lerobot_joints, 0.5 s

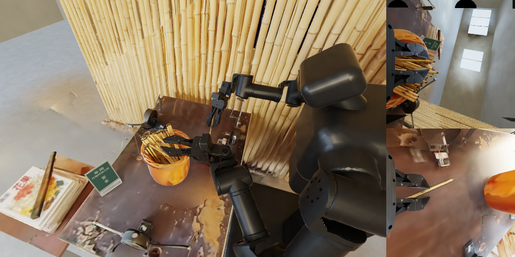R joints 5 -42 -6 -100 14 21 82, 406 -335 19, 15 48 -86, 95 -32 -1, 22. L joints -10 21 -45 -120 30 12 61, 514 49 236, 99 8 -13, 10 -97 20, 28. Camera 251 476 840, 22 -66 -72, -95 -32 0
{"right_j1.pos": 5.4, "right_j2.pos": -42.0, "right_j3.pos": -5.9, "right_j4.pos": -100.4, "right_j5.pos": 13.7, "right_j6.pos": 21.5, "right_j7.pos": 81.6, "right_grip.pos": 21, "left_j1.pos": -10.0, "left_j2.pos": 21.1, "left_j3.pos": -45.5, "left_j4.pos": -120.5, "left_j5.pos": 30.1, "left_j6.pos": 12.2, "left_j7.pos": 60.9, "left_grip.pos": 26}

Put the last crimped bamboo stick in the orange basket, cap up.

{"right_j1.pos": 5.5, "right_j2.pos": -42.0, "right_j3.pos": -5.8, "right_j4.pos": -100.4, "right_j5.pos": 13.6, "right_j6.pos": 21.3, "right_j7.pos": 81.4, "right_grip.pos": 0, "left_j1.pos": -7.5, "left_j2.pos": 22.4, "left_j3.pos": -46.7, "left_j4.pos": -126.8, "left_j5.pos": 35.5, "left_j6.pos": 12.0, "left_j7.pos": 57.9, "left_grip.pos": 28}
